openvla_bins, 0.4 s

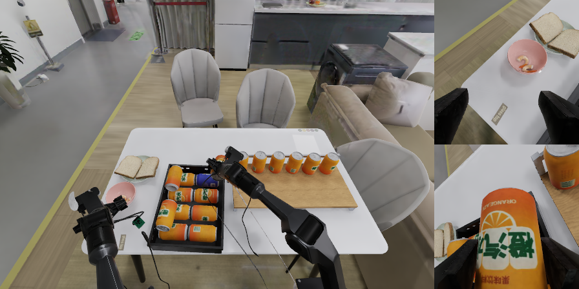R 8 107 875, -24 5 97, 81 56 17, 65. L -392 232 702, -43 16 89, 77 -44 46, 83. Camera 895, 1 -70 -71

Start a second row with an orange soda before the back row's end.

174 129 128 100 140 166 75 128 128 128 128 128 128 255
